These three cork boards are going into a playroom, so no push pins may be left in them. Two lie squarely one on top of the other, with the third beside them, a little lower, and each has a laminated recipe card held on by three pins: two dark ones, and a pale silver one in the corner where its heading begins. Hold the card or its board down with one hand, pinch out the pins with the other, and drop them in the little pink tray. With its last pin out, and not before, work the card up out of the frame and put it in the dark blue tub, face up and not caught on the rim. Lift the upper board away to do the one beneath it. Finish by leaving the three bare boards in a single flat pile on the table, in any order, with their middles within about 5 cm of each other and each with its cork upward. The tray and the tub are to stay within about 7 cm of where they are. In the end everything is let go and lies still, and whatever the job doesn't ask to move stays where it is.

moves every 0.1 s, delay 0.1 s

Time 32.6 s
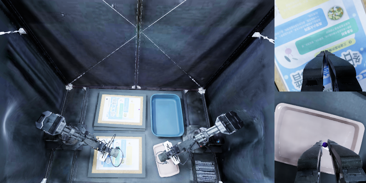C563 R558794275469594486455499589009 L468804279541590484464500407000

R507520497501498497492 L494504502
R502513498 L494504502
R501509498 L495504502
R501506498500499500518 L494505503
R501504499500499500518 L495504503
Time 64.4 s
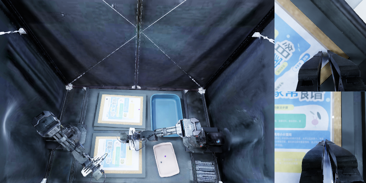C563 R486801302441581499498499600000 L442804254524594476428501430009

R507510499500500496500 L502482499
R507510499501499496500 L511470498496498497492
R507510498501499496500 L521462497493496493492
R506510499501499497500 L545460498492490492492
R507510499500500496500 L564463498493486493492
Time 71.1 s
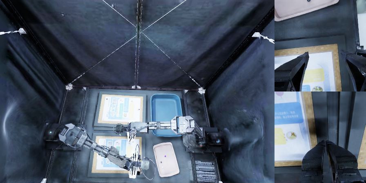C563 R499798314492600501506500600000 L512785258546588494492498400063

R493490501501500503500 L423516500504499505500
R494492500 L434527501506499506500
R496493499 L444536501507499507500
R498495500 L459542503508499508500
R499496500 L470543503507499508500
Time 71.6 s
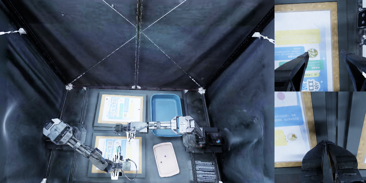C563 R497797315490600501507499600000 L485789258542591499497501400063

R499497500 L481534504506499506500
R499496499 L487528504505500506500
R500497499 L491522503505501505500
R499497500 L492521503504501505500
L492520503504501504500
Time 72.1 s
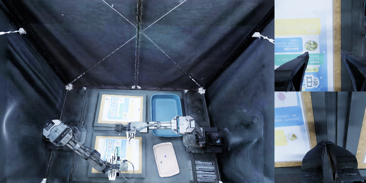C563 R497796315490599502507499600000 L481794258540592502498503400063

L492519503504501504500
L494514502503500503500
L496509501
L498505501
L498502502
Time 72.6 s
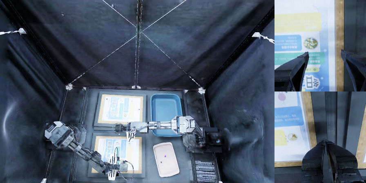C563 R497796315490599502507499600000 L480799258537593504497506400063

hold
hold
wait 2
R500505500 L501506501
R501510500 L502513502
R501513500 L502514502
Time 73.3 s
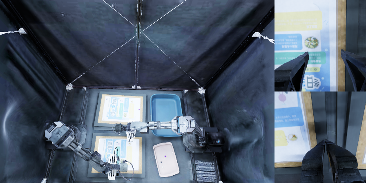C563 R497796315489599502507499600000 L479800259536593505498506400063

R503517499 L501512502
R505519499 L501509501
R506520499500500496500 L502508501
R508521499500500496500 L501506501
R509520499500500496500 L501503502
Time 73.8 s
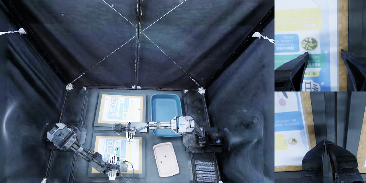C563 R495797315486599502507499600000 L479804258536593505497506400063

R510520499499500496500 L500504502
R511520498499500496500 L501503503
R511520499499500496500 L500504502
R511520499500500497500 L500503502
R510517499500500497500 L500503502
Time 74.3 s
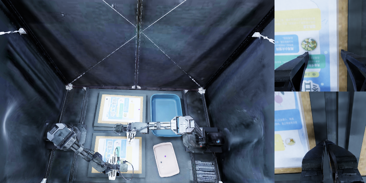C563 R497800315487599502507499600000 L480804258537593504497506400063

R508514499500500497500 L500503502
R507512499499500496500 L500503503
R507512499499499496500 L500503503
R508513499499499496500 L499503502
R507512498500500497500 L500502502
R506511499500500497500 L500502502
R506511499500500497500 L499503503
R506510499500499497500 L500502503
R506510499 L500502502
R506510499 L500502502
R506510499 L499503503
R506510499 L499503502
R506510499500500497500 L499503503
R506510499 L500502503
R506511499500500497500 L500502503
R506510499 L500503503
R506510499 L500502502
R506511499500500497500 L500502503
R506510499 L500502502
R506510499 L500503502
R506510499 L500502502
R506510499 L500502507
R506511499 L499502511
R507512499 L500502515
R507512499 L500502518
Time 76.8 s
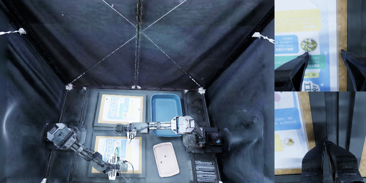C563 R497801315486599502507499600000 L480804258537593503496505400063

R507512498 L501501521
R507512497500500497500 L501502523
R507512497500500497500 L501501521
R507512496500500497500 L500502519
R507512495500500497500 L500501516
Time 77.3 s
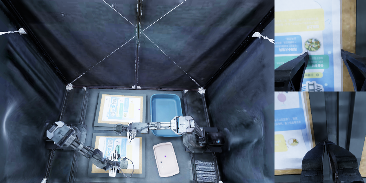C563 R497801315486599502507499600000 L480804263538593503496505400064

R507513495500500497500 L499501514
R508513494500499496500 L499500513
R508512494500499496500 L499500512
R507512494499499497500 L500498511
R507512495500499497500 L500497510
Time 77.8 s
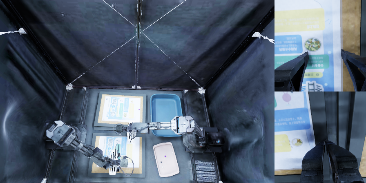C563 R497801315486599502508499600000 L480804265537593503496505400064

R507512494500499497500 L499496511
R507512494500499496500 L500495511
R507511494499499497500 L500494511
R507512494499499497500 L501492512
R508513494499499496500 L501490512
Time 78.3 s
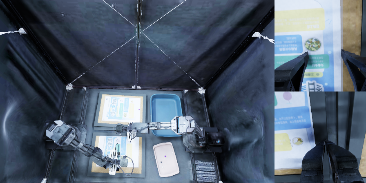C563 R497801315486599503508499600000 L479804265536593503496505400064

R507512494499499496500 L502488512
R508513493499499496500 L503486512
R507512493499499497500 L504486513
R507512494500499496500 L504484514
R507512493499499496500 L505482515
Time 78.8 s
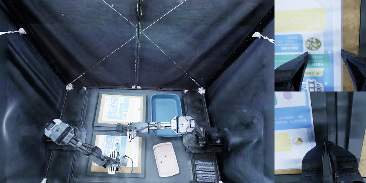C563 R497801316486599503508499600000 L479802266536593504495506400064

R507513493499499496500 L506478515
R507512493499499496500 L506476516
R507513493499499496500 L507471518
R507512493499499496500 L508467520500497499500
R507512493499499496500 L508462524502497499500
